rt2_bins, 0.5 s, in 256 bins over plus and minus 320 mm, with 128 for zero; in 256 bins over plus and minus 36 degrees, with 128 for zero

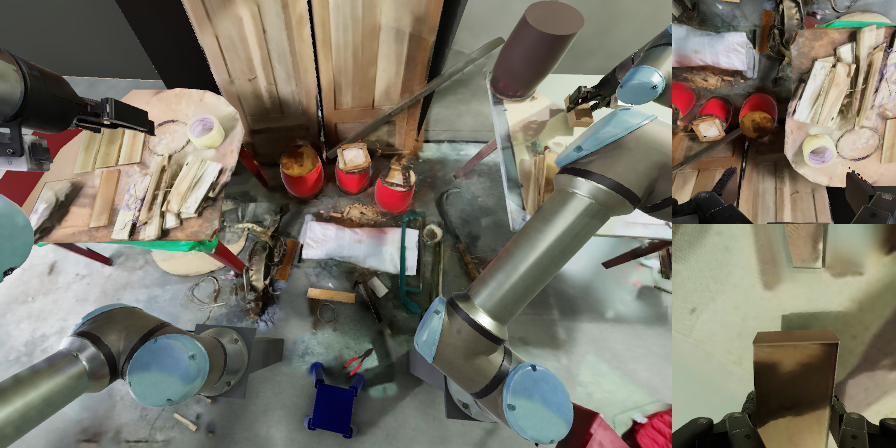R 822 -730 595, 25 -3 -97, 10 99 0, 57. L 375 387 953, 47 3 -88, -2 100 2, 88. Camera 79 0 1292, 38 6 -92, 7 -100 -4

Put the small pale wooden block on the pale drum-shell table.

0 128 123 127 128 128 121 207 128 128 128 128 128 128 0
